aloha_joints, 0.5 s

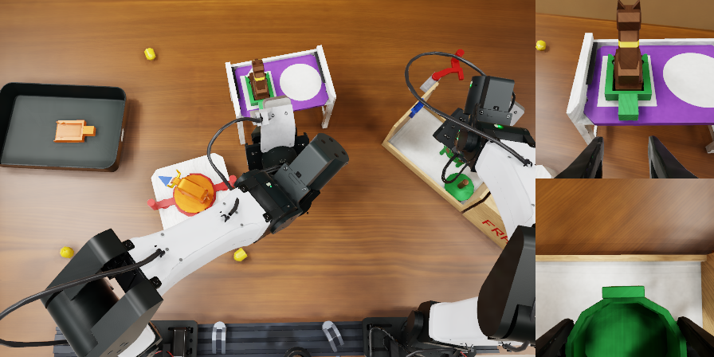R joints -12 93 58 -29 16 29, 355 -365 94, 35 -34 -88, -71 -71 -1, 64. L joints -50 98 62 -14 -51 -41, 357 16 173, 86 17 -48, 19 -98 -1, 30. Camera 29 22 903, 30 0 -95, -1 -100 0
[-0.872, 1.709, 1.091, -0.237, -0.896, -0.721, 0.31, -0.203, 1.628, 1.005, -0.503, 0.275, 0.512, 0.67]

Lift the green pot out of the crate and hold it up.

[-0.872, 1.709, 1.091, -0.237, -0.896, -0.721, 0.32, -0.203, 1.621, 1.015, -0.505, 0.297, 0.511, 0.55]
